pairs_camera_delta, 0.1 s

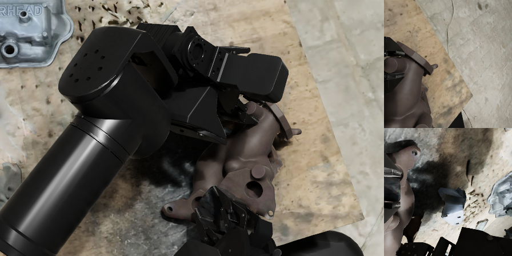R 32 111 776, -32 -57 76, 59 -75 -30, 32. L 87 -30 802, 57 29 77, -32 94 -12, 23. Camera 851, 12 -21 -97

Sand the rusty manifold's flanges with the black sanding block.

R: position x=+13 y=-3 z=-2 rotation rx=-0.2 ry=+0.2 rz=+0.0 grip=-32 | L: position x=+0 y=+0 z=+0 grip=-23
